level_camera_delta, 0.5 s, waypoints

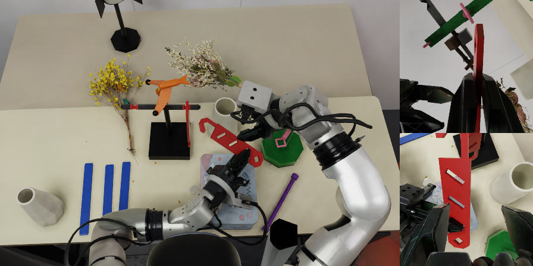R 90 642 348, -54 83 16, 32 3 95, 49. L 98 711 315, 62 2 78, -47 81 35, 5. Camera 864, 0 89 46, 100 1 0

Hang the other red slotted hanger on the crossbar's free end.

R521553465510435479475 L376460505500502437495
